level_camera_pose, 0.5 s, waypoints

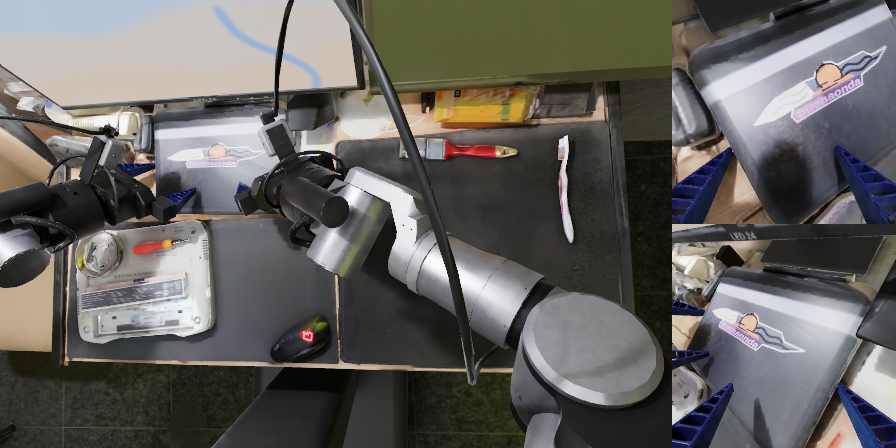R -210 662 141, -62 67 42, 77 42 48, 103. L -402 676 138, 41 79 46, 86 -16 -49, 103. Camera 710, -14 99 7, 99 14 0
R447666285438567542577542548103 L400669284541579546586484451103

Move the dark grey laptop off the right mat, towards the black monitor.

R449665285437566542577542548103 L399668285541579546587481455103
